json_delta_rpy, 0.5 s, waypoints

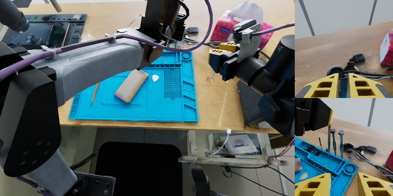R 407 -109 183, 78 56 -28, 58 -81 -1, 26. L 520 22 192, 90 -19 -38, -21 -98 -1, 7. Camera 79 17 552, 40 12 -91, 13 -99 -7

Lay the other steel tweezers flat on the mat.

{"right": {"position": {"x": 1.9, "y": 1.5, "z": -2.1}, "rotation": {"roll": 0.0, "pitch": -0.2, "yaw": 0.0}, "grip": 0.27}, "left": {"position": {"x": -67.1, "y": 116.3, "z": -58.9}, "rotation": {"roll": 6.2, "pitch": 37.9, "yaw": 6.8}, "grip": 0.00}}
